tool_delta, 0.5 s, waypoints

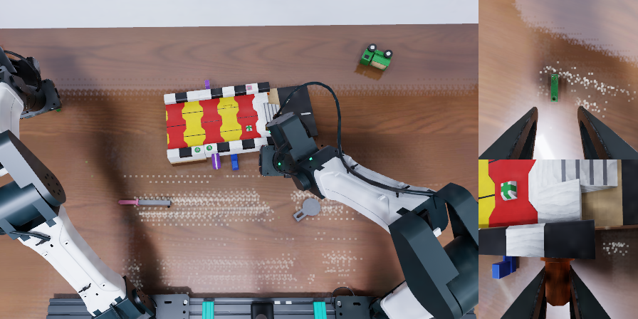R 54 755 290, -32 85 41, 95 30 11, 20. L -500 729 439, -18 87 47, 94 1 34, 41. Camera 794, -2 93 35, 100 2 0

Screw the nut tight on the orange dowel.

R492498496539497519498 L500500500500500500501
